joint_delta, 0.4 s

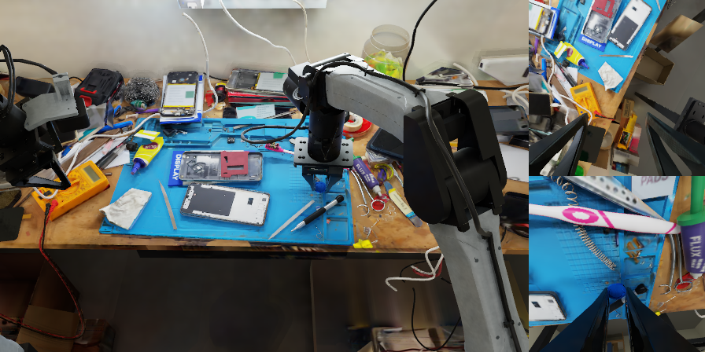R joints 27 135 114 -73 0 33, 391 -110 36, -6 -2 -100, -11 -99 3, 24. L joints 10 95 91 -82 19 75, 312 309 193, 13 -32 -94, -91 -40 1, 77. Camera -123 -5 703, 62 0 -78, 0 -100 -1

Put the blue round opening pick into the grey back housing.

R561487559539534487488 L500500500500500500501
